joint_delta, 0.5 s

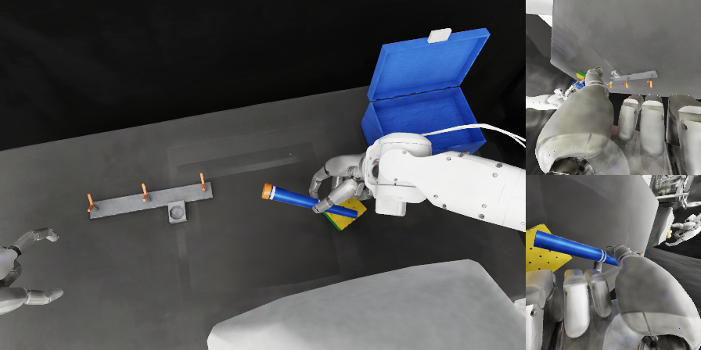R joints 86 -49 -14 90 -45 13 -29, 421 -105 118, -37 58 -72, -76 25 60, 20, tips -40 -81 196, -37 -107 195, -19 -77 100, 0 -79 94, 19 -84 81. L joints 83 -86 -20 89 -86 -6 21, 383 403 167, 3 -42 -91, 100 9 -1, 87, tips -58 51 199, -57 152 199, -17 76 101, 2 78 95, 22 81 85. Camera 191 52 875, 38 -8 -92, -20 -98 0

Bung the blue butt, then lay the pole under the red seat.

R581404441461279478653480t500500500i500500500r500500500 L514482511474526568509507t499499500i499503499r500500500l500500500
